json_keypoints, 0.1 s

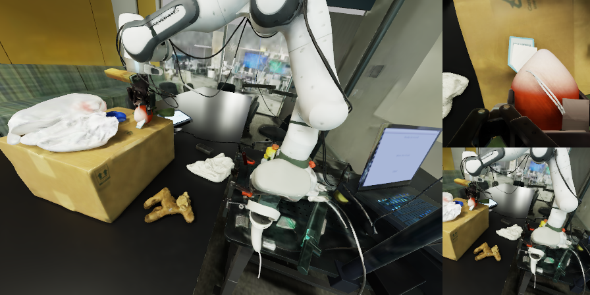R 696 31 322, -1 -1 -100, 99 -15 -1, 65. Camera 199 564 576, 16 -84 -52, -95 -27 15
{"arm": {"points": [697.2, 32.0, 441.6, 653.9, 37.0, 321.9, 738.5, 24.6, 321.3]}}

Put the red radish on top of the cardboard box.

{"arm": {"points": [701.4, 35.4, 434.1, 678.9, 39.2, 314.2, 723.4, 32.7, 314.0]}}
